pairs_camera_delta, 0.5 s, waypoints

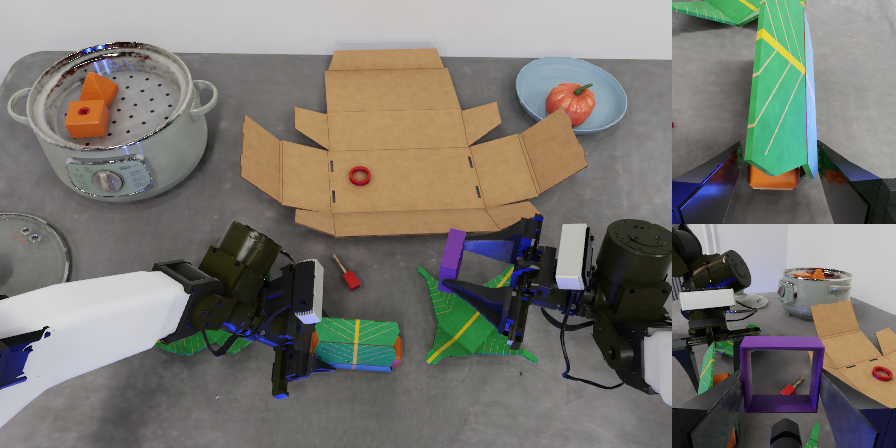R 140 46 629, -94 -20 30, 33 -77 55, 53. L -12 156 696, 66 44 62, -3 83 -56, 50. Camera 689, 1 -57 -82

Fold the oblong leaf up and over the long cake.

R: position x=+0 y=+0 z=+0 grip=-41 | L: position x=-28 y=-12 z=-28 rotation rx=+1.0 ry=-0.2 rz=-0.5 grip=-8
